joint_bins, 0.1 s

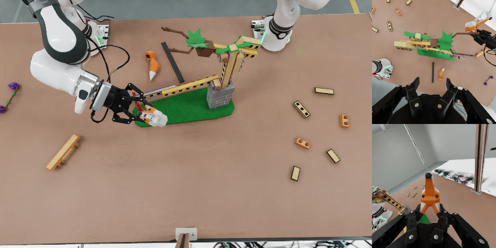R joints 25 4 2 -119 89 141 -87, 569 -111 353, 28 85 -45, 81 -46 -37, 56. L joints -40 -12 -21 -92 -3 89 -83, 237 71 563, 10 -14 -98, 37 -91 17, 79. Camera 867 30 1046, -34 -1 -94, 2 100 -2

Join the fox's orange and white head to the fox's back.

129 131 129 133 128 125 128 44 129 129 131 128 121 129 129 225
